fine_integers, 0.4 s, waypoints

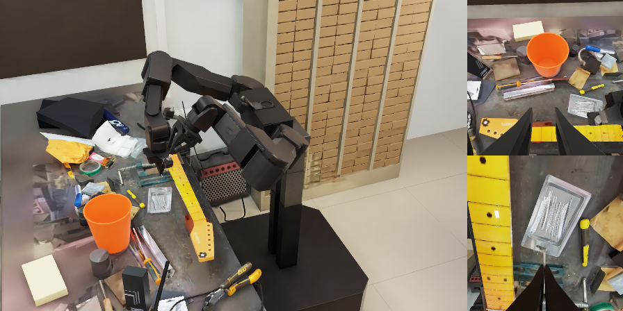R 516 33 121, 3 3 -100, 99 14 4, 1. L 506 228 338, 70 1 -71, 2 -100 0, 24. Base. Camera 771 1608 1267, -26 -78 -56, -95 32 0
51591,3281,12138,20538,23666,679,118,50572,22754,33841,-28969,-232,-11948,2423,0,0,0

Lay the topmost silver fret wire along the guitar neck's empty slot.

49261,-2156,12460,15194,27181,1585,0,50576,22756,33849,-28959,-223,-11968,2386,-1,2,2
